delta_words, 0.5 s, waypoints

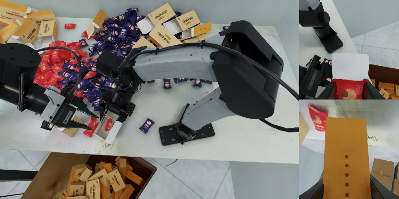R -132 506 160, -48 69 -54, 87 31 -38, 40. L -147 387 125, 79 57 -23, -37 14 -92, 29. Camera 599, 0 90 43, 100 0 0

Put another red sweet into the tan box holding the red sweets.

R right 0 tipaway 0 close 2 L right 22 down 35 near 4 tipnear 1 close 6
